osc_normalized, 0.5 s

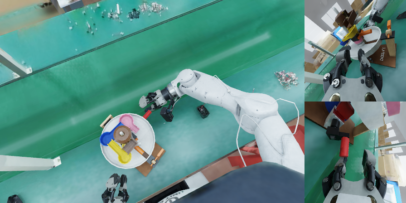R 465 -70 78, 0 94 -34, 51 29 81, 47. L 228 129 206, 84 -54 -4, -46 -66 -59, 20. Camera 216 4 910, 29 -14 -95, -44 -90 0

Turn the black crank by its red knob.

[-0.103, -0.051, 0.134, 0.000, 0.000, 0.000, 0.22, 0.000, 0.000, 0.000, 0.000, 0.000, 0.000, 0.67]
